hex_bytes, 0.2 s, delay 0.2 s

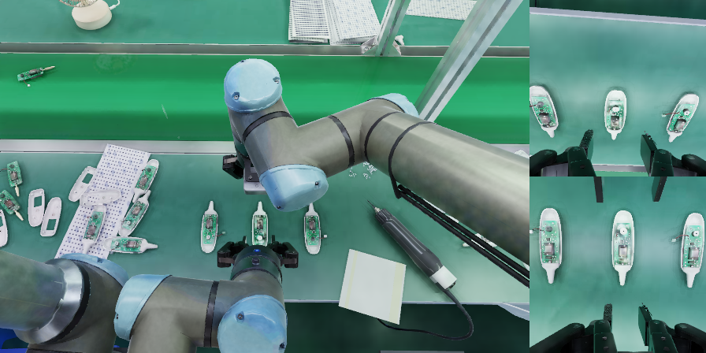R -11 660 326, 0 100 6, -100 1 -1, 30. L -11 672 194, 0 82 57, -100 0 1, 52. Camera 770, 0 89 45, 100 0 0

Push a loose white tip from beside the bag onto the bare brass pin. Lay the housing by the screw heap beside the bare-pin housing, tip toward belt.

done
